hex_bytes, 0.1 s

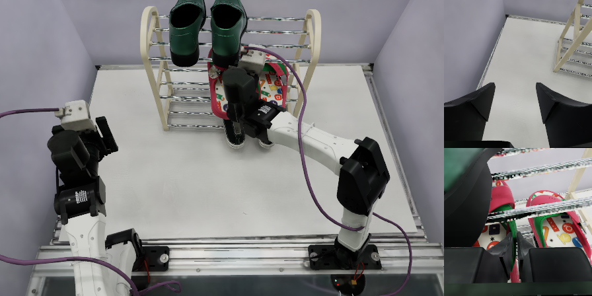R 59 650 620, 14 13 98, 98 9 -15, 7. L -334 663 430, -24 26 94, 97 0 25, 61. Camera 948, 0 87 50, 100 0 0

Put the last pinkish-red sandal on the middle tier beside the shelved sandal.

7B38038098007F17E2FFF7F88038037F57F880251D
